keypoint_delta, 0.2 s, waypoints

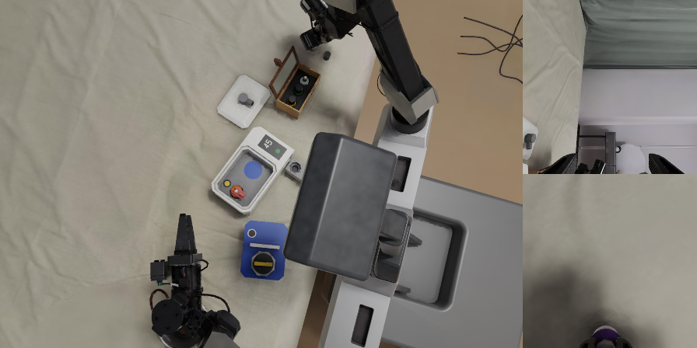R 152 1014 576, -17 94 30, 87 0 49, 12. L -152 773 43, -5 0 100, 0 -100 0, 47. Camera 1062, 0 98 18, 100 0 0

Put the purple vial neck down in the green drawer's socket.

R499490501511500505490500493 L500500500500496500500505500
